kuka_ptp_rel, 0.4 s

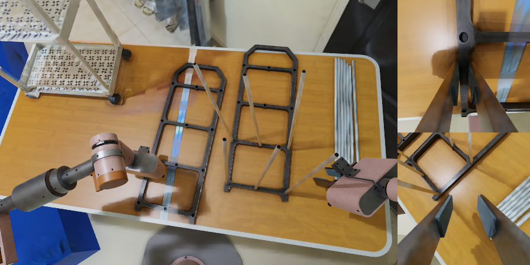R joints 108 -68 -82 -91 48 100 -47, 419 -363 86, 22 45 -87, 75 -64 -14, 34. L joints -102 -97 148 -93 -7 105 -59, 357 103 15, 0 0 -100, -2 -100 0, 12. Camera 241 -158 797, 31 17 -93, 20 -97 -10

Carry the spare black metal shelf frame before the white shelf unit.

R: PTP_REL {A1 -0.66, A2 0.01, A3 -0.34, A4 -2.36, A5 -0.87, A6 2.19, A7 3.03}
R: GRIP(33.5)
L: PTP_REL {A1 0.42, A2 0.39, A3 0.11, A4 -0.79, A5 -0.08, A6 0.37, A7 -0.01}
L: GRIP(0.0)
